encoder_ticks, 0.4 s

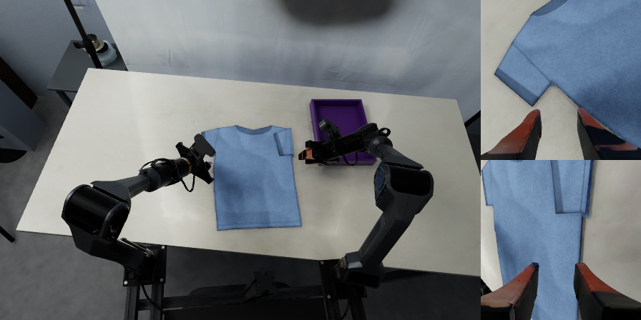R joints -12 117 -69 48 63 -37, 366 -187 85, 4 66 -75, 3 -75 -66, 36. L joints -25 91 -34 53 -1 -29, 338 154 71, 55 -29 -78, -67 -72 -20, 35. Camera -104 21 952, 46 1 -89, 7 -100 2
1913,3379,1259,2595,2760,1625,36,1762,3080,1659,2652,2037,1715,35

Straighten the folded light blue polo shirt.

2008,3391,1217,2443,2674,1784,36,1707,2971,1568,2431,2247,1840,36
